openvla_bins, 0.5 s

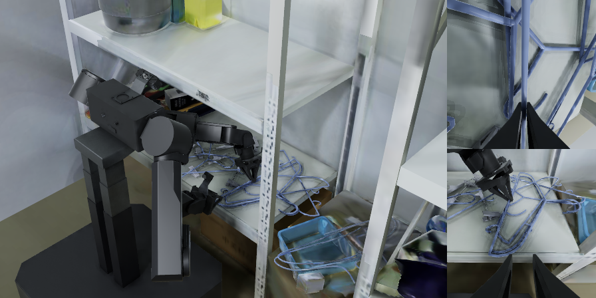R -22 170 1965, 64 -5 77, 72 41 -56, 23. L 116 118 2170, 25 94 21, 53 4 -84, 6. Camera 1410, 0 -81 -59

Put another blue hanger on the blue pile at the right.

128 128 128 128 128 128 61 128 128 128 129 128 127 61
